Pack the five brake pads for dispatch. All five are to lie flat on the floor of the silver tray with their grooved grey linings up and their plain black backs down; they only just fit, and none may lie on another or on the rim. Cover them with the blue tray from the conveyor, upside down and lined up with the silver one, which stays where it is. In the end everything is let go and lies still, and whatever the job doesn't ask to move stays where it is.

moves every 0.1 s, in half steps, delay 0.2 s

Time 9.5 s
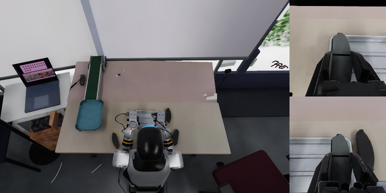C558 R522783389504558581600500496033e533769317 L478784390503559581600501496034e468768317

R503514498 L500510500
R504508499 L500506500
R504504499
R504504499
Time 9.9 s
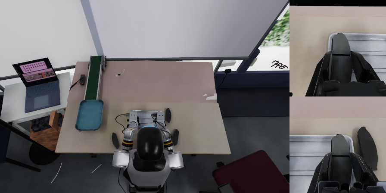C558 R522785389503558581600500496033e534770316 L479786390503559581600500496034e467768316

R504504499
R504504499
R503504498
hold
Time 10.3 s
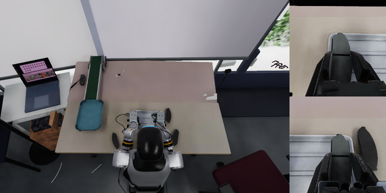C558 R522786389504558581600500496033e534770316 L479786390503559581600500496034e467768316

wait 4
R500512500 L501512502
R500526503501502502490 L504526505
R500534503 L505534503
R500534503 L502532503
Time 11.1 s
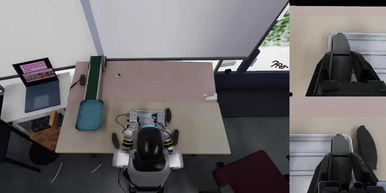C558 R522788388504559581600500495033e534770315 L479788390503559580600500496034e467769316

R500518503 L500518503
R500506503 L501506504
R501500502502500499514 L501500502502500499514
R500500500502500499506 L500500500502500499506
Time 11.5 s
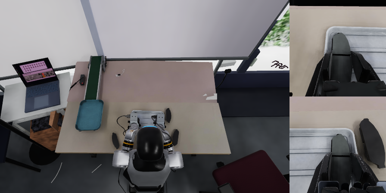C558 R522792388505558581600500494033e535770314 L479792391503559581600500496034e467769314

hold
R500504497 L499504496
R503498498 L498498497
R503492498 L498492497
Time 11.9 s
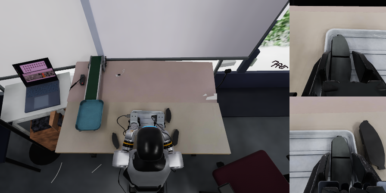C558 R522791389505557582600500494039e535770314 L480792391504558582600499496039e467769314

R500484497 L499486498
R500480500 L498480501
R502466499 L497476500
R503452498 L497472500
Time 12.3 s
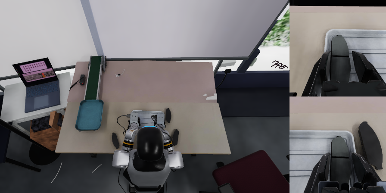C558 R522790389505557582600499494039e535770315 L480790391504558581600501495039e467769315

R521456476501504502520 L496466498
R520478474501504502520e500504487 L497476500e501496512
R532484463503506500512 L496474498
R528486468 L499478498
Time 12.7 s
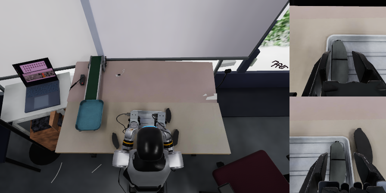C558 R525783386506557582600500493058e534770314 L480784391504558582600501495039e468768317

R538490455504506499500 L494486499
R548496447507508499500 L497496500
R551496445507510499500
R548490447510508503500
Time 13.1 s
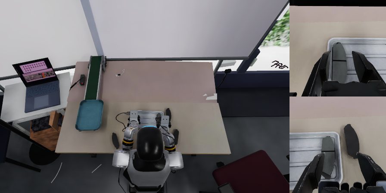C558 R532783378511556582599498488059e537771307 L480782391504558581600501495039e468768319

R549490446510508503500
R549492446508508501500
R544492453508508501500
R539494459508508501500
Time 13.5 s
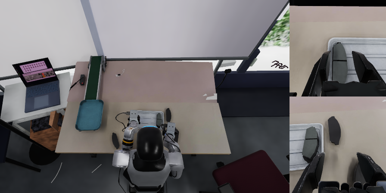C558 R541782368515553584599498483059e542771294 L479782391503558581600501495039e468768319

R537496466507508499500e530474441
R535494473507508499500e529474452
R522496480506506501500
R513506487500504503500
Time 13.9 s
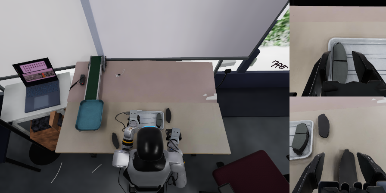C558 R547782361519550585598498480059e546767284 L479782391504558581600500495039e468768319

R509512493
R508520494496502501500
R509524493493504501500
R509524493493502501500e515492496
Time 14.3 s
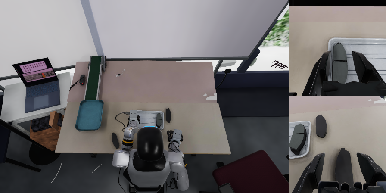C558 R548783360518549585598500479059e548765281 L479782391504558581600500495039e468768319

R508524491493502501500e516490495
R505522491493502501500
R504518492496504501500
R507512492
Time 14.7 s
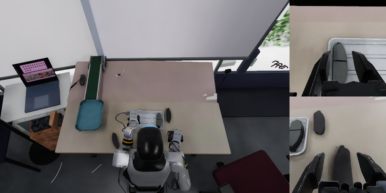C558 R548786360518551584598500479059e550765281 L479782391504558581600500495039e468768319

R507508492
R509506493
R508506494
R508506494
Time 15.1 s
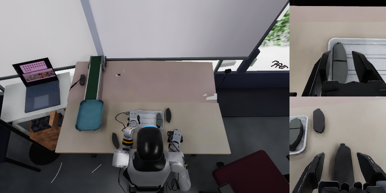C558 R548786360518551584598501478059e550765280 L479782391504558581600500495039e468768319

R508506494
R505504496
R504500499
hold
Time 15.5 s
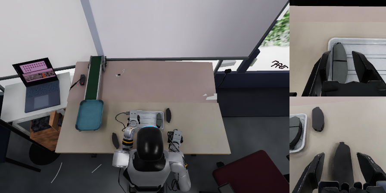C558 R549787359519552583597500478059e550764280 L479782391504558581600500495039e468768319

hold
hold
hold
R500514500496500501495
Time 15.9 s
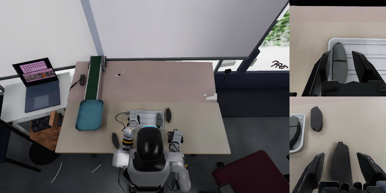C558 R549787359520552583597499477059e550764280 L479782391504558581600500495039e468768319

R500528500492498503495
R502538499490500503500
R499536498492500503500
R498522501
R497510500
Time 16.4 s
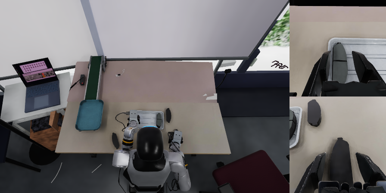C558 R550792359519556580597499477055e550765280 L479782391504558581600500495039e468768319

R497502500498498501469
R497502502500498500469
R497502500500498500482
R500500500500500500488
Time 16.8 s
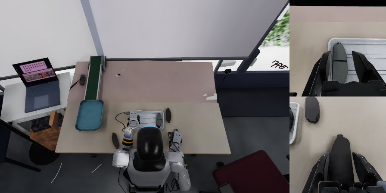C558 R550794359518557580598499478037e550765280 L479782391504558581600500495039e468768319

R500500500500500500488 L502498496501504494517
R500502500500500500488 L503494495503506488517
R498474507 L507490492506508478510
R498448514 L505488491506508472500
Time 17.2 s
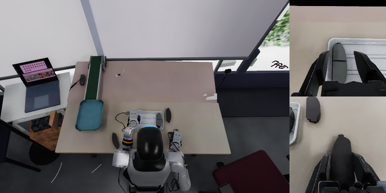C558 R550794359518557580598500478037e550765282 L480781391507558581600497494055e468768318

R484426525505496513490 L505482491507508467500
R471420531511490524490e515510549 L505480491507510467500
R474448518509492521490e519502531 L502486493504506476500
R467462516511488527490 L502486493506508475500
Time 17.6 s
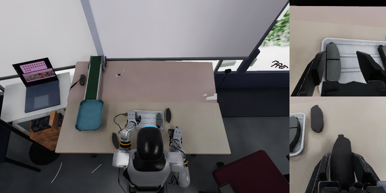C558 R548784363514556581598505480037e551767286 L482779389521553582597479488056e466769315

R458470518514488535490 L505484491508508471500
R450464527519484544490 L507482489508510465500
R449464529520484545490 L507480489507510464500
R449464529520484545490 L507478489509512463500
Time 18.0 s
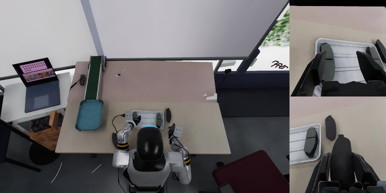C558 R542779365499553585597522488037e552767289 L483776387534545583592464483056e465769313

R449464529520484545490 L506480488509512463500
R448462528520482545490 L506482488506512462500
R448462528520482545490 L506482488506512462500
R450460527520484545490 L506484488506510462500
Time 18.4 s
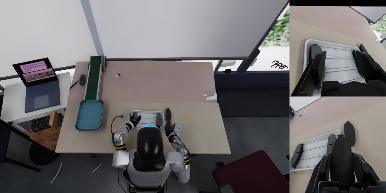C558 R533775370478542588589547500037e550768291 L485772386548532582580445474056e464770310

R450460527519484546490 L505484486506510462500
R447460526519482546490 L506482488506510462500
R444460526521480547490 L506482488506512462500
R443458524521480547490 L506482488506512462500
